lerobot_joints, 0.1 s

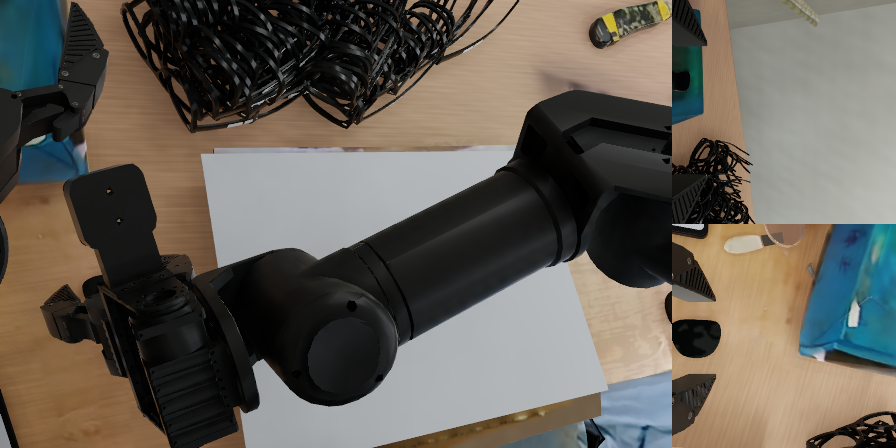R joints -76 -4 107 -110 -131 -8 -81, 303 150 48, 38 14 -91, 34 -94 0, 70. L joints 7 9 14 -155 14 70 -9, 482 239 240, 95 -13 -30, -14 -99 0, 108. Camera 153 196 759, 26 -34 -90, -10 -94 33
{"right_j1.pos": -75.9, "right_j2.pos": -3.9, "right_j3.pos": 106.8, "right_j4.pos": -110.3, "right_j5.pos": -131.4, "right_j6.pos": -7.6, "right_j7.pos": -80.6, "right_grip.pos": 65, "left_j1.pos": 6.8, "left_j2.pos": 8.6, "left_j3.pos": 14.2, "left_j4.pos": -155.2, "left_j5.pos": 13.7, "left_j6.pos": 70.0, "left_j7.pos": -9.2, "left_grip.pos": 100}

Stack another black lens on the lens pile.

{"right_j1.pos": -75.6, "right_j2.pos": -3.7, "right_j3.pos": 107.7, "right_j4.pos": -109.4, "right_j5.pos": -130.8, "right_j6.pos": -7.9, "right_j7.pos": -79.8, "right_grip.pos": 65, "left_j1.pos": 6.8, "left_j2.pos": 8.6, "left_j3.pos": 14.2, "left_j4.pos": -155.2, "left_j5.pos": 13.7, "left_j6.pos": 70.0, "left_j7.pos": -9.2, "left_grip.pos": 100}
